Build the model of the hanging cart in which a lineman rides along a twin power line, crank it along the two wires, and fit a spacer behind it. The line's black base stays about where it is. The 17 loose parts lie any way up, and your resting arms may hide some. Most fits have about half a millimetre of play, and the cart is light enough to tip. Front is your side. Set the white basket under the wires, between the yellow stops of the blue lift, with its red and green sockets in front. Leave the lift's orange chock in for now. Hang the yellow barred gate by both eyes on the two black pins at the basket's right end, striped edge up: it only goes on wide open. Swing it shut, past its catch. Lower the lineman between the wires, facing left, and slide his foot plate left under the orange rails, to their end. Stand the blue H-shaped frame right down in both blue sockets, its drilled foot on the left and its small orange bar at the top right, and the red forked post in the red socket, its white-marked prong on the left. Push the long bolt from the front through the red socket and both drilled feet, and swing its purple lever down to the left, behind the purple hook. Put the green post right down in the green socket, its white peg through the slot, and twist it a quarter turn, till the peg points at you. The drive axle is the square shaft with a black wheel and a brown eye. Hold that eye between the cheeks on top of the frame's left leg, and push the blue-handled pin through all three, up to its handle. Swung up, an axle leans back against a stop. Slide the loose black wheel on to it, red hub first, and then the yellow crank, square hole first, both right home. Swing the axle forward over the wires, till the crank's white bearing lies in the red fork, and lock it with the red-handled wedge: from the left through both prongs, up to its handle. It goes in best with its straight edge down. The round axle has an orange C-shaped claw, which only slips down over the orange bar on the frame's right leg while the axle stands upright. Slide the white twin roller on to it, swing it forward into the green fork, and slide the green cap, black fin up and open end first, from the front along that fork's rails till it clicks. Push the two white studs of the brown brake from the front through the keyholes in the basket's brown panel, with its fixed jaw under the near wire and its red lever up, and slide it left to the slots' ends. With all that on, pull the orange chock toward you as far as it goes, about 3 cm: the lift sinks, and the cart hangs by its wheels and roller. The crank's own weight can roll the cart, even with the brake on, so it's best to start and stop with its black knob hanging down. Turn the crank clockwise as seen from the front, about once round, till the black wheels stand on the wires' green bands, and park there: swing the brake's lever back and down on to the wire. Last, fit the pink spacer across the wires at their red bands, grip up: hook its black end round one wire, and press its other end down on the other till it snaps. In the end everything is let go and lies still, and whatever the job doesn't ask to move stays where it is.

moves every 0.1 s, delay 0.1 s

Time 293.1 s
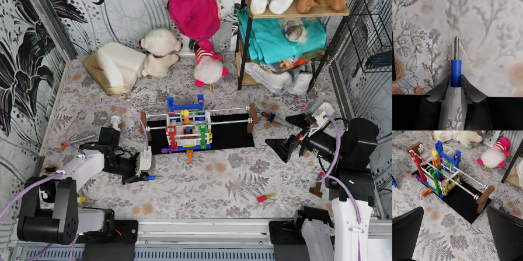C561 R551671345427515567568501573089 L454737334571570503504500400013

L501510500
L502505503
L502502504
L501501504
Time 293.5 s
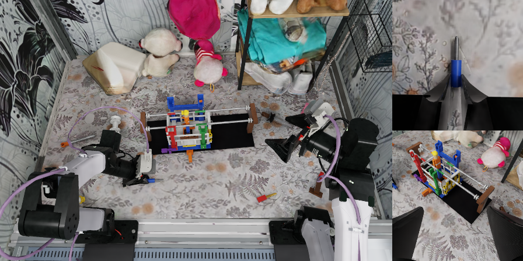C561 R551671345427515567568501573089 L454739333571570502503499400013

L501501502
L501502502
L501502502
L501501501
